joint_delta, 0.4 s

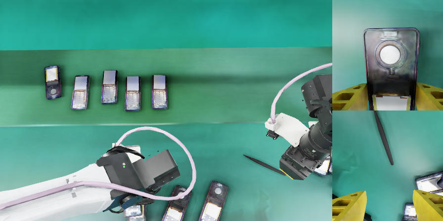R joints 2 76 58 -72 0 -43, 206 -303 121, 0 -1 -100, 71 -71 0, 50. L joints -62 93 58 -54 -10 -68, 154 82 59, 17 6 -98, 10 -99 -5, 46. Camera 13 0 763, 45 -1 -89, -2 -100 0

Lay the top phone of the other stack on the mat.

R500500500500500500501 L600401407541517639484
